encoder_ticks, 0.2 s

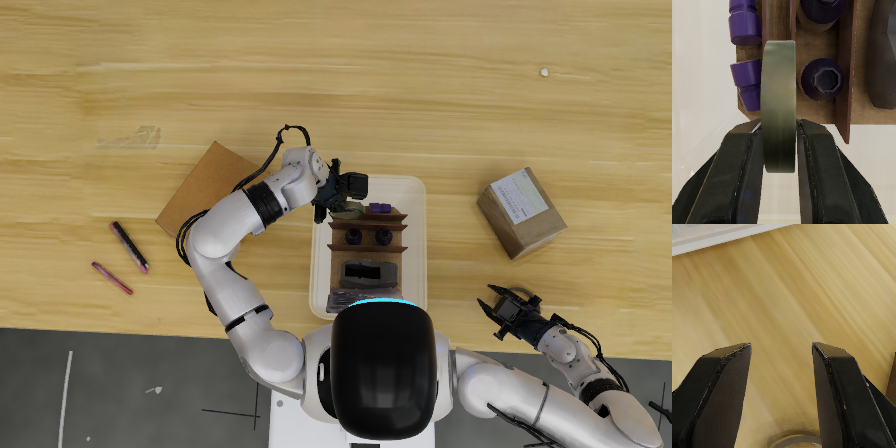R joints 83 -79 -21 -25 29 -30 15, 151 -205 95, 61 55 -57, 78 -55 30, 26. L joints -87 48 -81 2 -42 49 -61, 297 58 138, -2 -35 -94, -100 0 2, 12. Camera -42 50 1091, 30 2 -95, 3 -100 -1
2993,1147,1813,1763,2374,1707,2217,26,1055,2589,1126,2075,1565,2601,1357,12

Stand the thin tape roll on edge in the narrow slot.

3037,1146,1840,1849,2508,1725,2304,26,1065,2584,1122,2076,1573,2595,1373,0
